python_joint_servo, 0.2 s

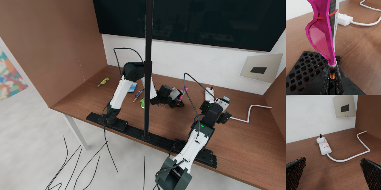R joints -20 2 1 -5 -2 7, 232 -331 178, 94 -33 -11, -34 -93 -12, 91. L joints -48 120 47 48 -2 2, 341 -115 56, 64 -64 -42, -73 -69 -5, 10. Camera -390 -125 675, 72 29 -63, 38 -93 0
right.servo_j([-0.353, 0.034, 0.013, -0.087, -0.029, 0.125])
right.gripper.move(0.091)
left.servo_j([-0.841, 2.097, 0.812, 0.838, -0.038, 0.039])
left.gripper.move(0.010)

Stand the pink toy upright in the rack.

left.servo_j([-0.839, 2.113, 0.823, 0.841, -0.039, 0.042])
left.gripper.move(0.000)
